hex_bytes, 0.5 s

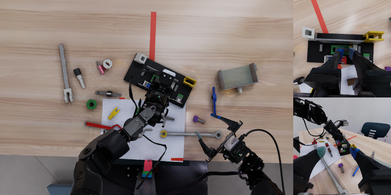R 188 1079 -10, -74 3 67, 67 1 74, 69. L 63 1163 132, 25 79 56, 91 1 -41, 14. Camera 1209, 0 100 7, 100 0 0

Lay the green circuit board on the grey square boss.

80080080080080080040B8008028018007F880DFFF
